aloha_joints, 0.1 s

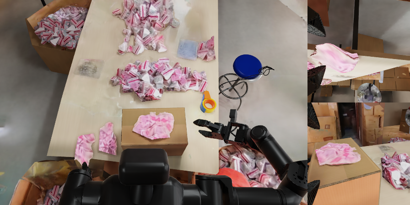R joints -11 -87 33 -101 -139 48 13, 369 -242 402, 31 83 -47, -17 -44 -88, 94. L joints 18 9 5 -43 109 3 -47, 230 401 13, 89 29 -34, 33 10 94, 59. Camera -37 -33 1547, 43 0 -90, 2 -100 1
[0.319, 0.152, 0.094, -0.756, 1.903, 0.050, -0.824, 0.63, -0.189, -1.518, 0.573, -1.757, -2.433, 0.838, 0.229, 1.00]

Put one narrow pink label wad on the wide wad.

[0.271, 0.196, -0.003, -0.714, 1.997, 0.020, -0.829, 0.59, -0.189, -1.518, 0.573, -1.757, -2.433, 0.838, 0.229, 1.00]
